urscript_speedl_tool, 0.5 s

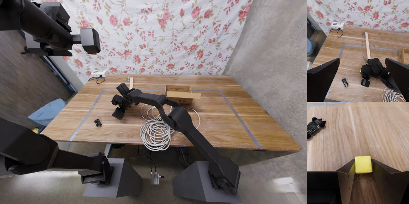R -247 525 423, -65 75 15, 23 0 97, 29. L -265 127 372, -8 67 73, 99 0 11, 85. Camera 543, -1 72 69, 100 1 0

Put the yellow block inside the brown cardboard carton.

speedl(in_tool([0.015, 0.000, -0.018, 0.00, 0.00, 0.01]), a=5) # right
rq_move(255) # right
speedl(in_tool([0.000, 0.000, 0.000, 0.00, 0.00, 0.00]), a=5) # left
rq_move(0) # left
